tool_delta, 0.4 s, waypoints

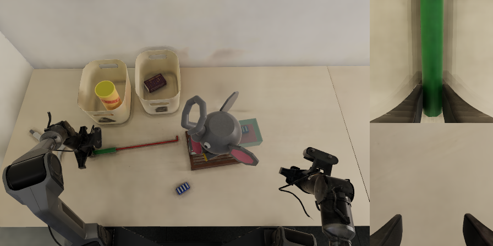R 352 754 156, 14 94 30, 92 0 -40, 57. L -381 899 292, 8 100 2, 15 0 -99, 17. Camera 915, -1 91 42, 100 1 0

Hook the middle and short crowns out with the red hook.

R500500500500500500499 L503504480500500500487
